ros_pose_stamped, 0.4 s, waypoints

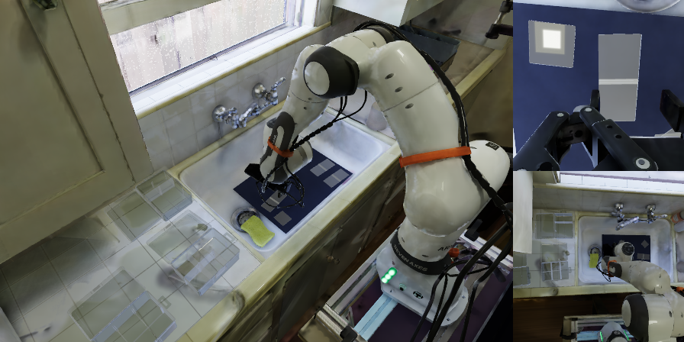R 520 -37 -116, 1 -3 -100, 99 12 1, 61. Camera -49 565 868, 51 -46 -73, -67 -74 0
pose: {position: {x: 0.5203, y: -0.0367, z: -0.1155}, orientation: {x: 0.665, y: 0.747, z: -0.006, w: 0.013}}
gripper: {position: 0.0614}

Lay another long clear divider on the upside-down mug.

pose: {position: {x: 0.5229, y: -0.0344, z: -0.1190}, orientation: {x: 0.662, y: 0.749, z: -0.002, w: 0.012}}
gripper: {position: 0.0615}
